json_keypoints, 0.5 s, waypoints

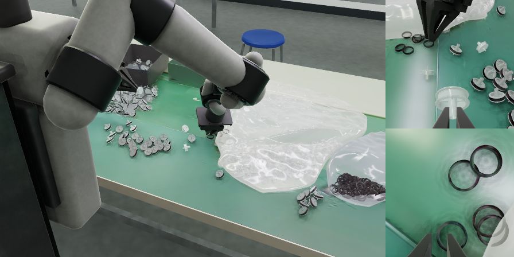R 489 -142 19, 30 30 -90, 57 -81 -8, 10. L 460 104 133, -4 -94 -33, -100 5 -1, 4. Camera -441 -506 692, 76 34 -55, 41 -91 0
{"right": {"points": [452.6, -177.6, 128.1, 480.2, -129.4, 20.6, 497.4, -153.7, 18.3]}, "left": {"points": [464.8, 217.7, 172.2, 447.6, 105.0, 132.6, 471.9, 103.9, 132.7]}}

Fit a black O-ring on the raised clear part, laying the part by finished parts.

{"right": {"points": [455.2, -171.7, 114.4, 485.4, -127.2, 6.6, 496.9, -143.5, 5.0]}, "left": {"points": [464.8, 217.6, 172.3, 449.7, 104.9, 132.7, 469.7, 104.0, 132.8]}}
